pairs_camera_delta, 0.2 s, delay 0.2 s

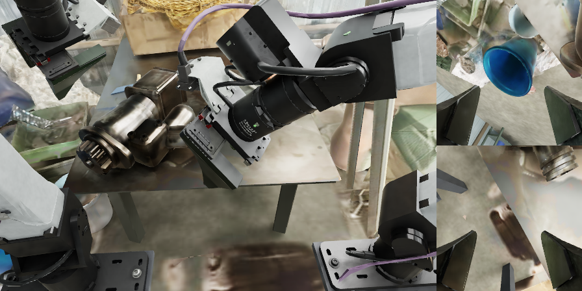R 6 23 461, -60 33 73, 45 -63 64, 87. L -305 -126 520, -18 42 89, 69 70 -19, 86. Camera 428, -2 -73 -69

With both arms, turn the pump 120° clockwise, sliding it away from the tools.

R: position x=-3 y=-6 z=-2 rotation rx=+0.4 ry=-0.6 rz=+0.9 grip=+1 | L: position x=-22 y=-28 z=-1 rotation rx=+11.7 ry=-4.5 rz=-4.3 grip=+1
